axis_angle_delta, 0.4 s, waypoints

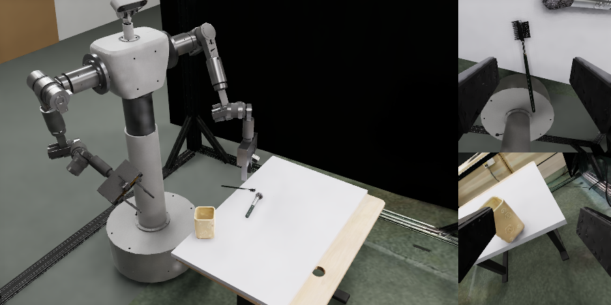R 432 -312 164, 89 19 -41, -1 -89 -45, 67. L 536 168 98, 3 -6 -100, 43 -90 7, 59. Base. Camera 1601 -1059 1326, -57 60 -56, 72 69 0

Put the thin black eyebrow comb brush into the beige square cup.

right position: 0.1 0.1 -0.1; rotation: 0.40 -0.85 0.35 0.2; gripper: 6.7
left position: -2.7 -0.4 0.2; rotation: 0.41 0.28 0.87 7.8; gripper: 7.0
base: 0.0 0.0 0.0
